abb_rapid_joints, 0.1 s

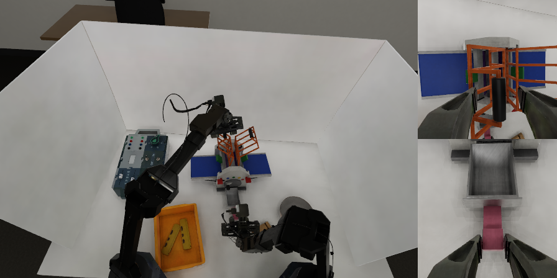R joints 63 25 56 -115 40 167, 246 -67 36, 70 10 -71, 13 -99 0, 22. L joints -31 25 -32 3 73 -40, 485 7 315, 36 -16 -92, 11 -97 21, 43. Camera -73 63 980, 62 1 -78, 5 -100 3
T_ROB_R: MoveAbsJ [62.8,24.7,56.0,-115.3,40.3,167.4], vmax, fine, tool0;
T_ROB_R: g_MoveTo 21.7;
T_ROB_L: MoveAbsJ [-31.0,24.7,-31.9,2.5,73.3,-40.3], vmax, fine, tool0;
T_ROB_L: g_MoveTo 43.1;

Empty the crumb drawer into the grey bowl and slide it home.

T_ROB_R: MoveAbsJ [62.1,24.8,56.6,-116.5,40.8,168.6], vmax, fine, tool0;
T_ROB_R: g_MoveTo 0.0;
T_ROB_L: g_MoveTo 41.8;
